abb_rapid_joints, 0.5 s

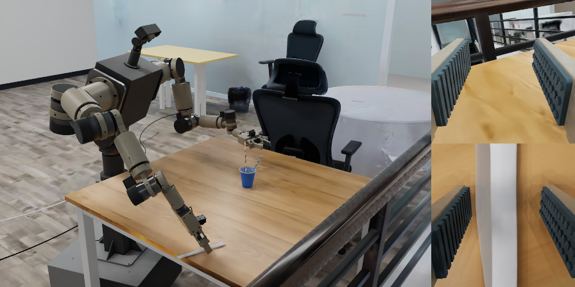R joints 11 56 103 31 28 50 -103, 578 -511 18, 30 34 -89, 75 -66 0, 43. L joints -122 -91 105 -87 -88 28 93, 603 192 141, 73 -68 7, -67 -73 -16, 40. Camera 1062 -1740 869, -32 88 -34, 94 34 0
T_ROB_R: MoveAbsJ [11.0,55.9,102.9,31.0,27.8,50.0,-102.8], vmax, fine, tool0;
T_ROB_R: g_MoveTo 42.5;
T_ROB_L: MoveAbsJ [-122.4,-90.9,105.2,-87.4,-88.0,27.8,92.7], vmax, fine, tool0;
T_ROB_L: g_MoveTo 39.6;

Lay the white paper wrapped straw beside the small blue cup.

T_ROB_R: MoveAbsJ [11.5,56.0,102.7,32.0,27.8,49.1,-102.9], vmax, fine, tool0;
T_ROB_R: g_MoveTo 14.5;
T_ROB_L: g_MoveTo 40.0;
